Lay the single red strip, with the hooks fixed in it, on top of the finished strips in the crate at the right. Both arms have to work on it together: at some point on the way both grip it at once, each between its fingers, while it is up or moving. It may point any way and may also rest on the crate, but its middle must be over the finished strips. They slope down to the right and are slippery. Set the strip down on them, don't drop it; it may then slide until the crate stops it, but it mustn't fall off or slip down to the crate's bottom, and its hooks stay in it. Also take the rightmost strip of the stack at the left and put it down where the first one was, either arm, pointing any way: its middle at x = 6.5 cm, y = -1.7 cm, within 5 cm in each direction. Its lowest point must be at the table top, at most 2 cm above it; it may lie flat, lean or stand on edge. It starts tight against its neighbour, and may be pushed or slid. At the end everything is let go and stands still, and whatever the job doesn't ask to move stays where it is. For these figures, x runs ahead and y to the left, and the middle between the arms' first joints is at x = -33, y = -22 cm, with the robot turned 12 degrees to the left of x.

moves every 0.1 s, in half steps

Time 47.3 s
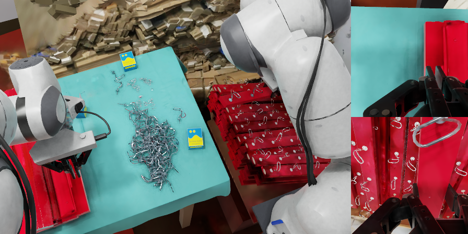C562 R585770414497600491454506588040e546616357 L433728323511591461406496466010e437580267

R532572530491504507490 L509496467496502488500
R536578532489504507490 L511498463496502488500
R530562530492502506490e475598534 L509496474495500490500
R530562530492502506490e477602530 L510496476497500490500
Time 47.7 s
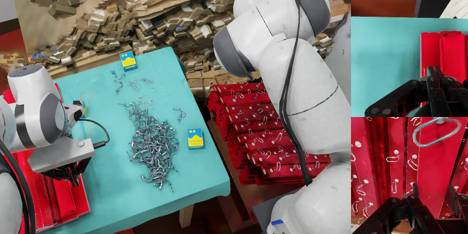C562 R590780416493599487458509590040e544629363 L433729318511590458406496466005e437580266

R528556529492502504490 L511494481498500489500
R524552528493500502490 L510494482498500489490
R520546526495500502490e480592514 L510494484498502489494
R517536525494500504490e478584507 L510492489498502489500
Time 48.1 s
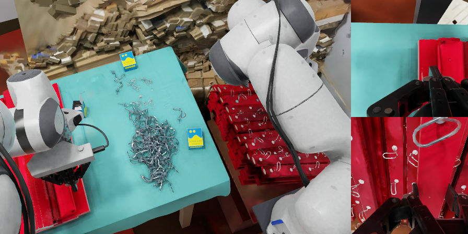C562 R593789417491598484460511591040e543640366 L433729315512589457406496466000e437580266

R517528525 L510492491500502489500
R513520524496496501490 L511492493499500491500
R507514522e471564492 L510492495499500491500
R504510518497498501490e468564489 L510492495499500491500
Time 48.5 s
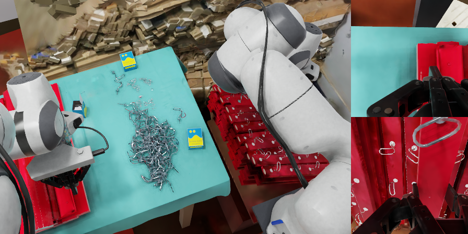C562 R596793418489598482462512592040e542649367 L433730313512589456406496466000e437580265

R507508517 L510492497499500491500
R507508515496496499490 L510492497500500489500
R505506517e473556486 L510492497500500489500
R501498515e475546487 L509490499500500489500
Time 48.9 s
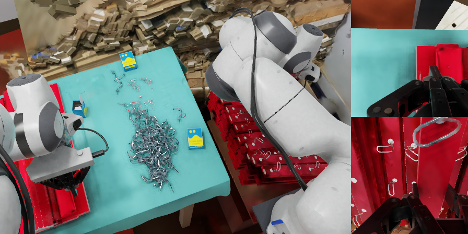C562 R597796419488598481463513592040e540655367 L433730312512589456406496466000e437580265

R501492515 L510490501501500490500
R497490514499494497490 L509490503501500492500
R493488513 L511490504501500492500
R493484513 L511490506501500492500
